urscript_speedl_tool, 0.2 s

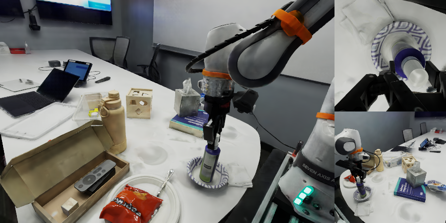R 179 326 441, 11 99 -8, -57 0 -82, 49. Camera 489, 3 45 89, 100 -7 0

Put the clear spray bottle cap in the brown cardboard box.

speedl(in_tool([0.005, 0.001, -0.053, 0.02, 0.01, 0.01]), a=5)
rq_move(133)
